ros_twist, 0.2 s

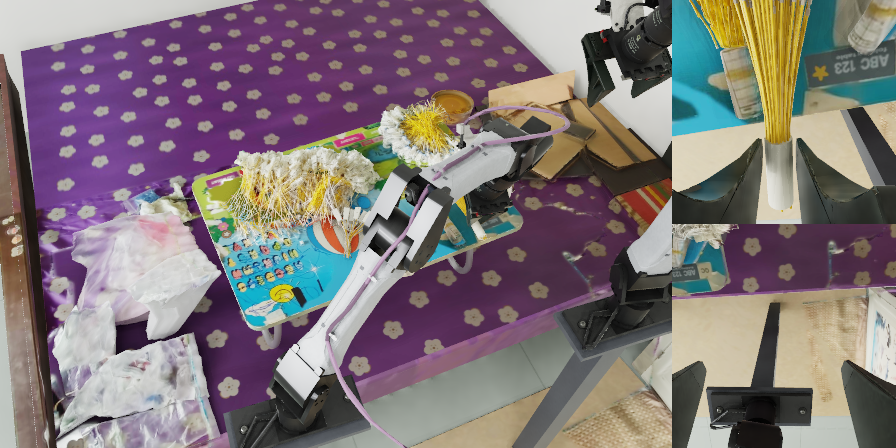R 274 -354 302, 43 2 -90, 0 -100 -2, 87. L 251 -121 73, 42 0 -91, -8 -100 -4, 20. Camera -376 360 977, 60 -19 -78, -30 -95 0

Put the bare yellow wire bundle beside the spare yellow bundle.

right_twist: {linear: {x: 0.000, y: 0.000, z: 0.000}, angular: {x: 0.00, y: 0.00, z: 0.00}}
right_gripper: {position: 0.087}
left_twist: {linear: {x: 0.004, y: -0.040, z: -0.040}, angular: {x: -0.01, y: -0.01, z: 0.11}}
left_gripper: {position: 0.000}
